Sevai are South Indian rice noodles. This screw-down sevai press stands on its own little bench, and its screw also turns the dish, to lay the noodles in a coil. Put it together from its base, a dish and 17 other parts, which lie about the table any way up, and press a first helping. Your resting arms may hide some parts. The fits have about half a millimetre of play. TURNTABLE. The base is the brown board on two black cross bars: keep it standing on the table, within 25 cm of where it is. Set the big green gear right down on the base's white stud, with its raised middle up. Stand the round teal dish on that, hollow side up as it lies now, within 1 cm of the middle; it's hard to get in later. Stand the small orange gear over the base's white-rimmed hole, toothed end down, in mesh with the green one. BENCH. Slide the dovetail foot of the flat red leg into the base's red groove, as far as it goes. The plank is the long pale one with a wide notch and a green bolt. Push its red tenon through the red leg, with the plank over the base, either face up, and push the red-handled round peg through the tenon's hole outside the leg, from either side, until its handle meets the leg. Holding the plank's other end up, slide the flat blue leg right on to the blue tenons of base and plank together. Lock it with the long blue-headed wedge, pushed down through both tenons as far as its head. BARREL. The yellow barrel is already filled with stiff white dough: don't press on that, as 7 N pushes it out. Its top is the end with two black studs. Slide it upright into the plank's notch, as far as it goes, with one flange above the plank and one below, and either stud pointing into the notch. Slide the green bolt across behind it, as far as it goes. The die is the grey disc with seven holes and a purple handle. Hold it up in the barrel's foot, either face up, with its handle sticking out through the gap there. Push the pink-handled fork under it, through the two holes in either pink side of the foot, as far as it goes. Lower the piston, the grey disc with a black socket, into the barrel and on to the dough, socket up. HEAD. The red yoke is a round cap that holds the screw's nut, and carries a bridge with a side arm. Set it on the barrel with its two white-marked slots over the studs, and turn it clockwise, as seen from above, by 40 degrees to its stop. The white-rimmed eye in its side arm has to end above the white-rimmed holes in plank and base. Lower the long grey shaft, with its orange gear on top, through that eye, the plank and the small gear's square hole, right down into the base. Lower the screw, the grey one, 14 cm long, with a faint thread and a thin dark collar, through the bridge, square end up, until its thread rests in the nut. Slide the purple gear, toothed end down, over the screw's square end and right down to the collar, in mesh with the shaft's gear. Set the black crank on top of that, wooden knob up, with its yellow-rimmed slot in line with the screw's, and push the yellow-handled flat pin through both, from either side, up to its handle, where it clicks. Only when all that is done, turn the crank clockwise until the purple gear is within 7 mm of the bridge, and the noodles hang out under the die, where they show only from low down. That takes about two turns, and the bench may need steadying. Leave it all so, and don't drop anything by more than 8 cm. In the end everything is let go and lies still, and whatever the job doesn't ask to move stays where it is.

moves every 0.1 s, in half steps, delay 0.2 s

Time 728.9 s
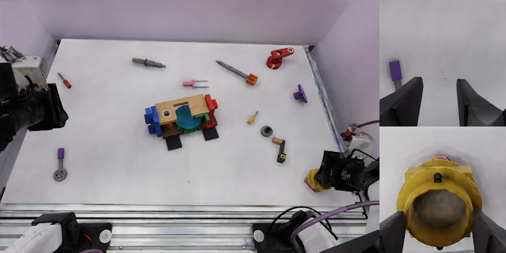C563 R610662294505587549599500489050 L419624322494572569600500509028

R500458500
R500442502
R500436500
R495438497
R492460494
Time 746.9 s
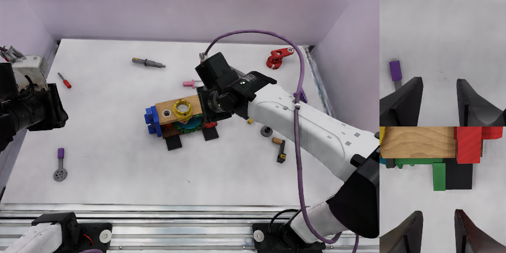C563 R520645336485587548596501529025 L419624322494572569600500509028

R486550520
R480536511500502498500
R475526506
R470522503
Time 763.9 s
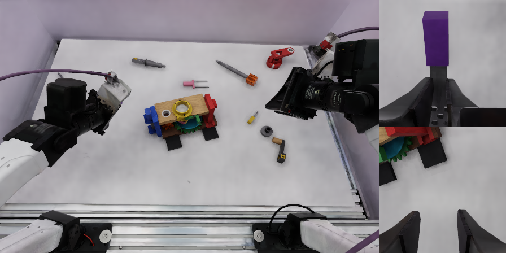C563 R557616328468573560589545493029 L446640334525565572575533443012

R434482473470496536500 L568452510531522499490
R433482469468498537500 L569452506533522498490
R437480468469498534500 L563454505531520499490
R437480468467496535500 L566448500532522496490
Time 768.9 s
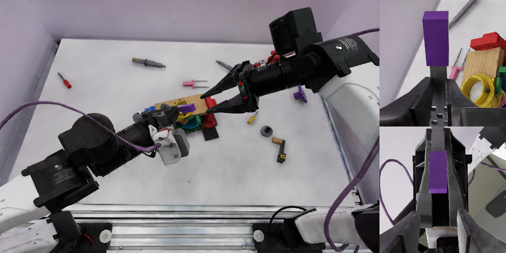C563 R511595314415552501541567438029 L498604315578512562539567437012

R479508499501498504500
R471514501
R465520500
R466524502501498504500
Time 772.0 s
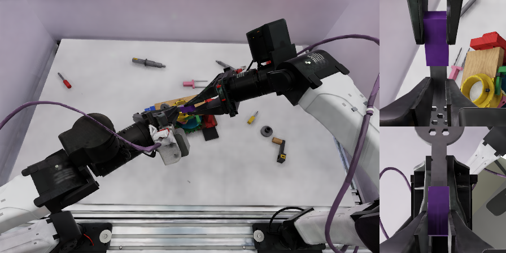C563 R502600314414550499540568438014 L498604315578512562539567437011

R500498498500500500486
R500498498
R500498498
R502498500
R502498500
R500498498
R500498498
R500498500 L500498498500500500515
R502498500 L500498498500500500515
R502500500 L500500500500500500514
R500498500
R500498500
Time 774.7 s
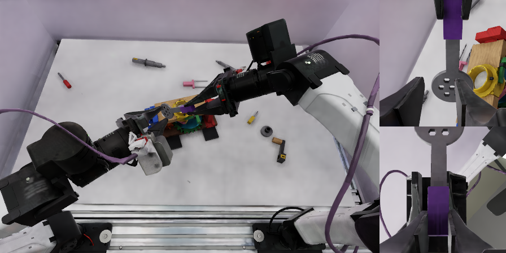C563 R502600314414550499540568438014 L491600310578510562541567438026

L499526494495500505500
L501526494495502505500
L501524494495502505500
L501524494495502505500
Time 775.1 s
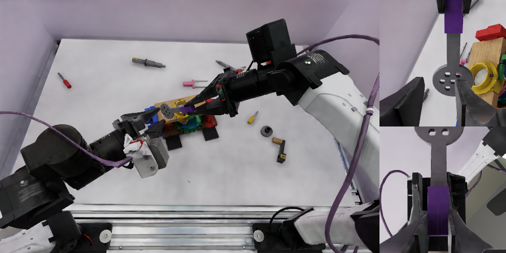C563 R502600313414550499540568438014 L490600310578510562541567438026

L501520494
L501514496
L500504498
hold
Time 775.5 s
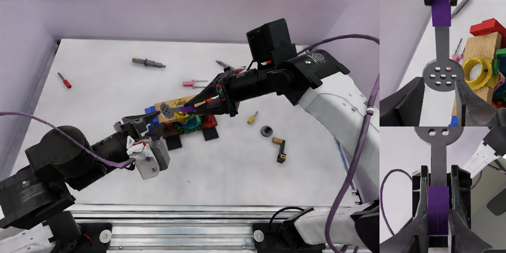C563 R502599314414550499540568438014 L490603309578513562539567437026

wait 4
R504506501506498501490
R509512502513496501490
R517524502527492502490
R526536504537488501490
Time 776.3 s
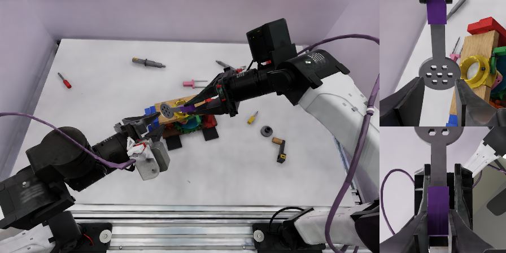C563 R502599314414550499540568438015 L490603309578513561539567437026

R534548504550484502490 L500508516499502504505
R541546508559484504490 L501518531496504509505
R539538509565482505490 L503534553491508515500
R537532507565482505490 L508544566489512521500
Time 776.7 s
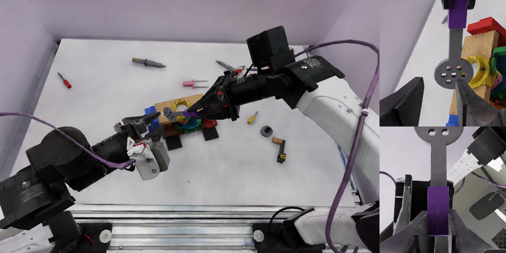C563 R505605314414551500544574448015 L489603309578514562539567436028

R529524507557484505490 L511530555490516519500
R526524506552486502490 L517524553490520517500
R526526506550486502490 L517516553491524515500
R528526505552486502490 L516516564489524515500
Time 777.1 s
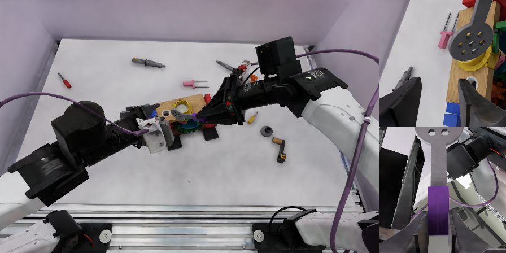C563 R509611315414550506546583469015 L488614320575528560533563430030

R531530507551488500490 L513528569485524516500
R531528507551488500490 L514536566483526515500
R529528507551486500490 L513536563482526513500
R529530509551486498490 L514536565482526509500
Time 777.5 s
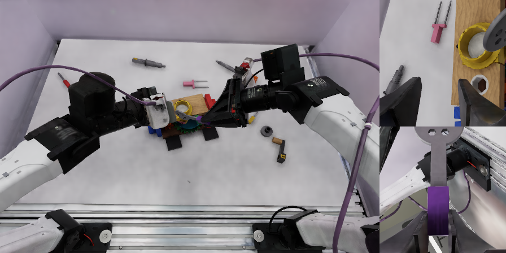C563 R513615315414549510548587487015 L488619332575538554525559423030

R529530509553488497490 L512536565479524507500
R529530507551488498490 L511536563479524505500
R529530507553488497490 L511540563476522504500
R530528511553488497490 L511544561476522502500
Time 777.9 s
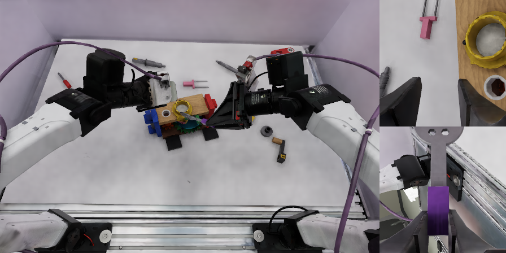C563 R516620316414549514550587505015 L488626344576548544518550415030

R530530511552488495490 L510544559475522500500
R530530511552488495490 L508548558474520496500
R529530509552488493490 L508548556474520494500
R527530510552488493490 L507548554473520492500
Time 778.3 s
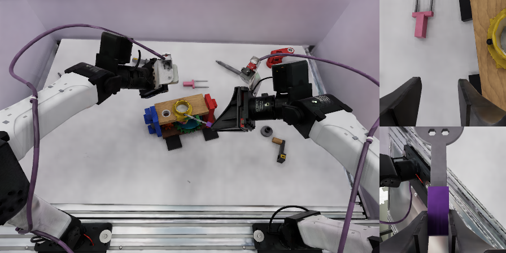C563 R520624316414547518551583523015 L489634357576554535513539409030

R528530512552488493490 L509550551473518490500
R530532511552488493490 L508554550472516488500
R530532513551490491490 L507556546470516487500
R530530511551490491490 L507558546471514484500
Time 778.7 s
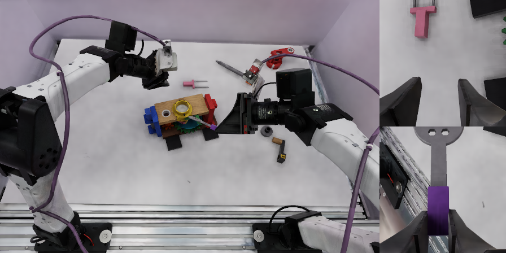C563 R523629317414546522551576540015 L488643369578557526511528405030

R528528512551490491490 L507558546471514482500
R530528513551490491490 L504560542470512481500
R530532513553490489490 L507562537472512480500
R531532515552490487490 L508564533472510478500
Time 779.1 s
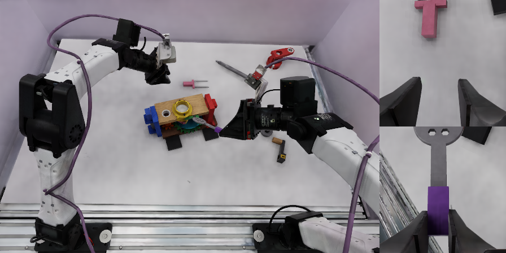C563 R527634317415545526552565555015 L489653380581556518511516402030

R528530512550490488490 L510560522472510480500
R532532515554488487490 L529546509479510482500
R537538516560488485490 L548534492482508486500
R539542515562488483490 L542514479485508487500
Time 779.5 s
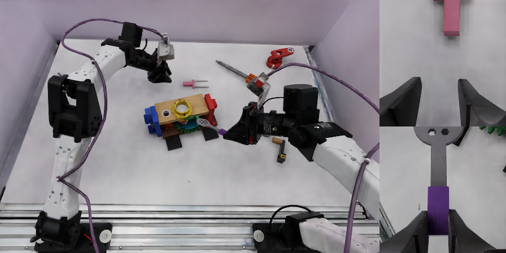C563 R530638318416544530552551568015 L489664389585552512510507401030

R536540514563488480490 L533494484491506488500
R535538516565486480490 L530486487495508489500
R536540520567486479490 L524488488498508490500
R524558523557490482490 L522488488498508490500
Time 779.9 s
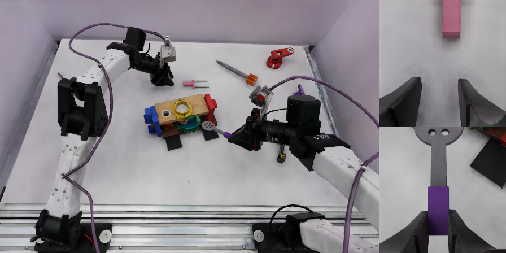C563 R535645319417543536551531580015 L491669389585551510511501401030

R510574524548492484490 L520490489498508490500
R500566525536494489490 L518490489498508490500
R483550531529496493490 L514496490499506494500
R469524534526498496490 L506504492
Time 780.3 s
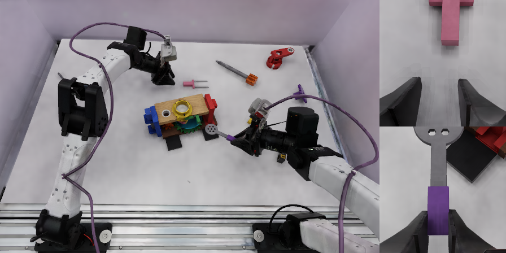C563 R538655320419542540549511587015 L492667389586549509510501401030

R462510536524498498490 L502506493
R470508530516502500490 L499508496
R478504526513506501490 L497508497
R481496525511506501490 L495506497
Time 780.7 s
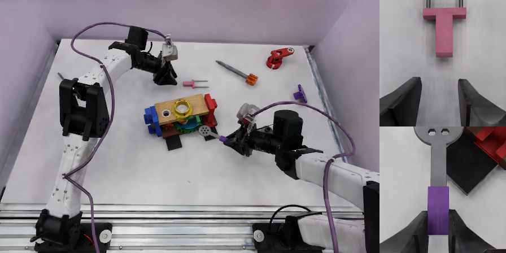C563 R533661323418542540545503589015 L494667388588547507508501400030

R483492523509506502490 L495508497
R485492522509504502490 L497508497
R485490524507504502490 L498506499
R483488525507504502490 L498504499
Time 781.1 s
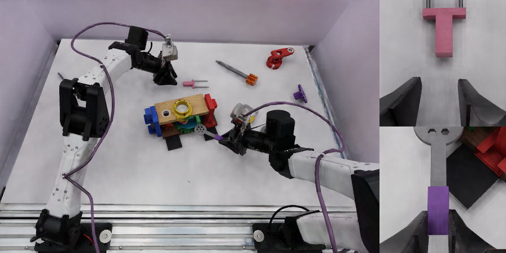C563 R530663325419542541546502589015 L494667388588547507508500400030

R483488523507504502490
R488490517507504502490
R493492514507504502490
R499492513507504502490 L499496502
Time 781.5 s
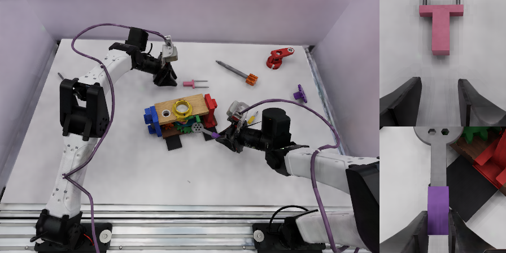C563 R527663327419542541546502589015 L494668388588547506508499400030

R499490513507504502490 L499498502
R499490511507504502490 L499498502
R499490511507504502490 L499498502
R500492508507502502490 L499498502
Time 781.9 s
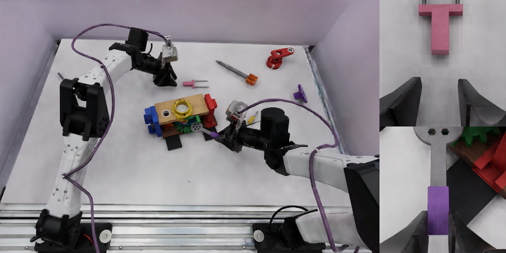C563 R527663327419541542546502589015 L494668388588547506508499400030

R499496504 L499498502
L499498502
R501504498
R503506495
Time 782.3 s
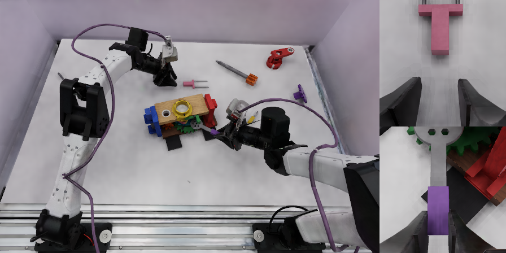C563 R527661329419539544547499588015 L494668388588547506508499400030

R502506493
R502508493
R502508493
R502506493
R503506495
R501504498
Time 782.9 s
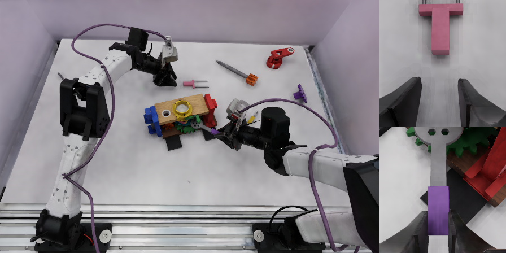C563 R527661329419539544548499588015 L494668388588548507508499400030

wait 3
L511502501
L521506501
L531512501
L538514503
L540518503
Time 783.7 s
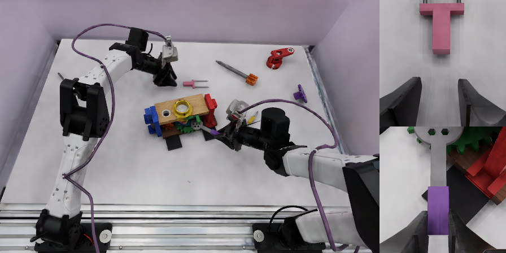C563 R527661329419539544548499588015 L494668388587548507508500400030

L530520503
L524522506
L521520509
L521518511
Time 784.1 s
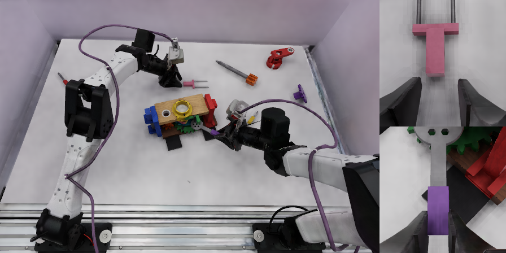C563 R527661329419539544548499588015 L499669387588548506506501400030

L523518509
L524518506
L520514505
L514512507
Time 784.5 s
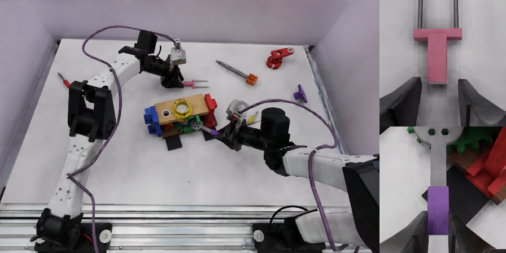C563 R527661329419539544548499588015 L501671388587548506507501400030

L510508508
L508508506
L508508506
L507510504
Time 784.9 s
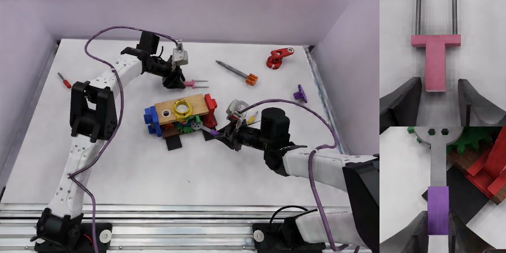C563 R527661329419539544548499588015 L502671388587548506507501400030

L507510504
L505506503
L504502501
hold
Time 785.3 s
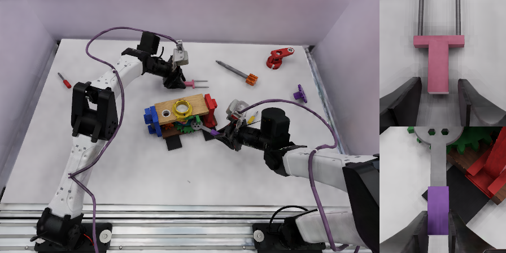C563 R527661329419539544548499588015 L503672388587548507508500400030

L500496500
hold
hold
hold
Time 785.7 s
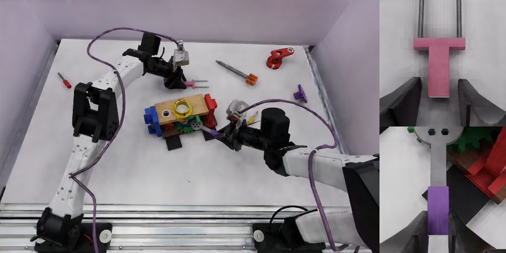C563 R527662329419539544548499588015 L503673389588548507508500400030

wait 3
L500498498500500500471
L500498498500498500471
L500498498500500500480
L498498499500498500487
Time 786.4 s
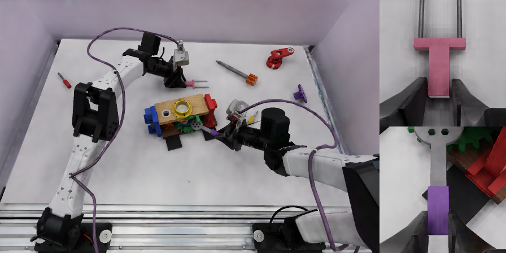C563 R527662329419539544548499588015 L503673389588548507508500400018

L498498499498498500486
L498498499498498500486
L497486497
L497474497
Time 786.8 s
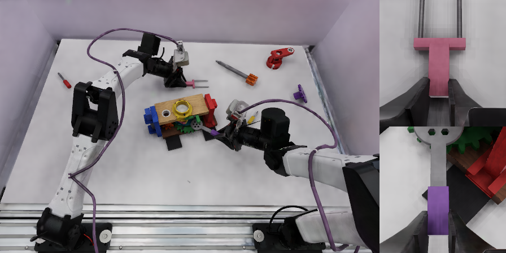C563 R527662329419539544548499588015 L504673389588547508508501400015

L497456497
L498438499
L498424500
L501412504
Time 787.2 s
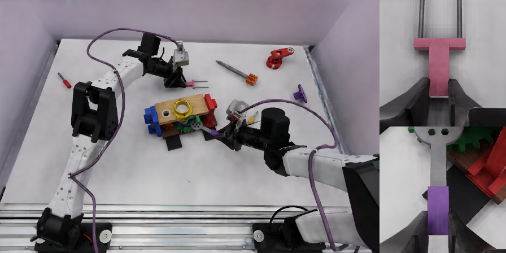C563 R527662329419539544547499588015 L503673388588548507508499400015

L503426503
L502444501
L502456501
L503456505507502496490
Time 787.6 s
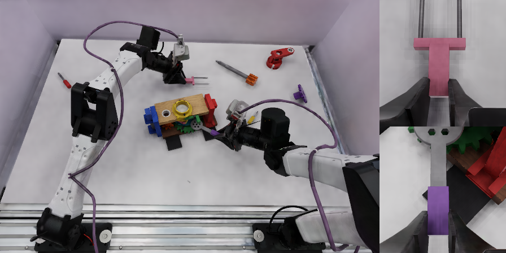C563 R527662329419539544547499588015 L503667388587549507509498400015

L504454507507502496490
L504452509509502496490
L504462509509502496490
L502486501
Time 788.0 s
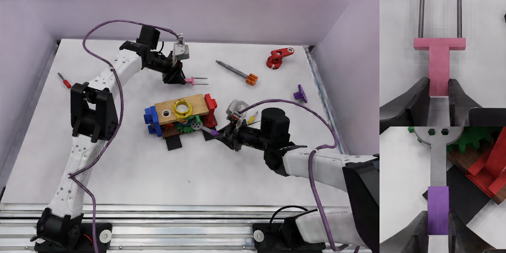C563 R527662329419539544547499588015 L503665388587549507509497400015

L501496498
L501496498
L501496498
L501496498
L501496498
L501496498
L501496498
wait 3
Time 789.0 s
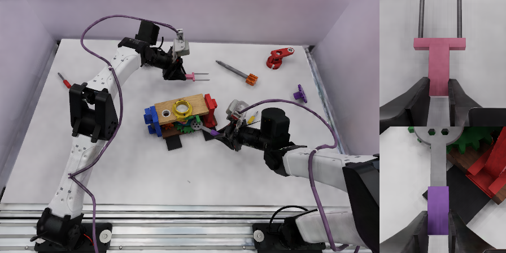C563 R527662329419539544547499588015 L503662389587548508509500400015

hold
L500506498
L500506500
hold
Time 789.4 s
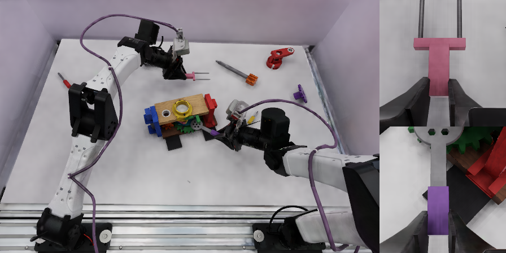C563 R527662329419539544547499588015 L503661389588548508509500400015

hold
hold
L494486501503494505490
L490472500504488509490
L482448476502480516490
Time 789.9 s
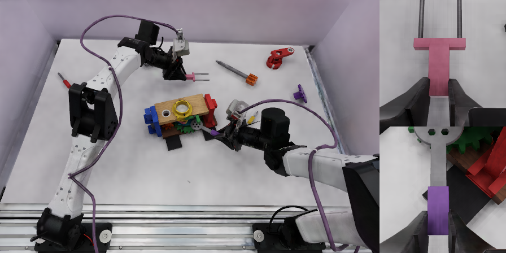C563 R527662329419539544547499588015 L503661388588548507509499400015

L478420462505472521490
L474406438506468523490
L477398432508464525490
L475418434507462521490
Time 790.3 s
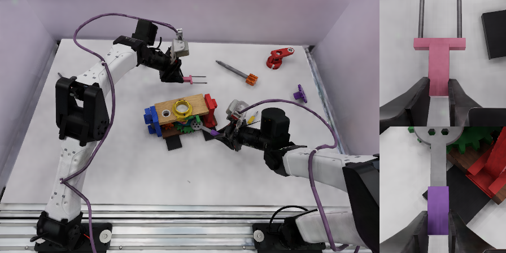C563 R527662329419539544547499588015 L500656381584554510514497401015

L472446443505460519490
L468472452504456517490
L463486460502452516490
L463486460505448513490
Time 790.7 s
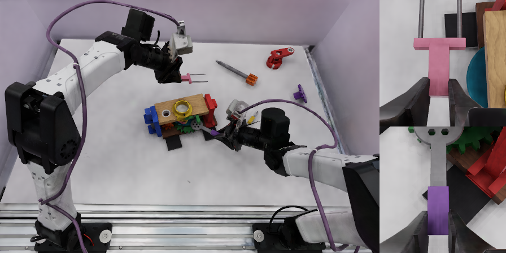C563 R527662329419539544547499588015 L498638366578559521524503403015

L465476459508444508490
L471476474510450506490
L471478474511452501490
L472486472512452499490
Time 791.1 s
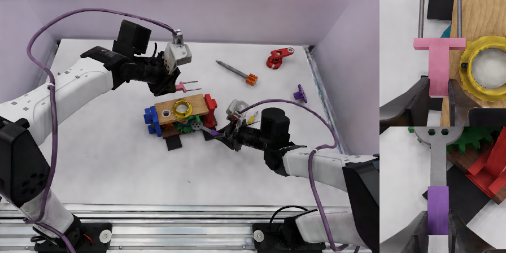C563 R527662329419539544547499588015 L494634353569564534540505408015

L466500455508450498490
L468500446509448496490
L469492450514446490490
L471496466514448488490
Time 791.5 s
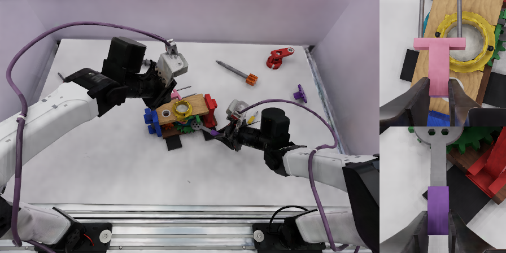C563 R527662329419539544547499588015 L490631342563563546553509416015

L468504469515446484490
L466508469514442482490
L468512479512448483490
L474506486512450481490
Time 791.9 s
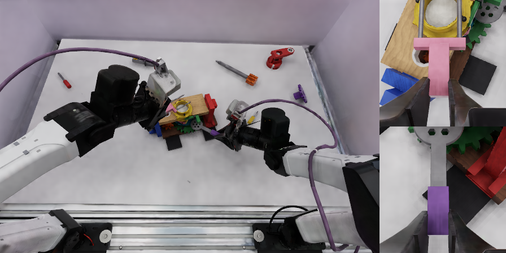C563 R527662329419539544547499588015 L487630329557558558566510425015

L479500497515452478490
L478510493513452478490
L478512485513454476490
L486518477514460472490
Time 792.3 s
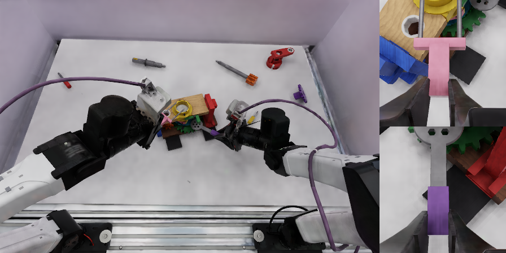C563 R527662329419539544547499588015 L484632320552551568576508436015

L492524467515466468490
L499532461515472468490
L497546480512474474490
L498556500509474479490
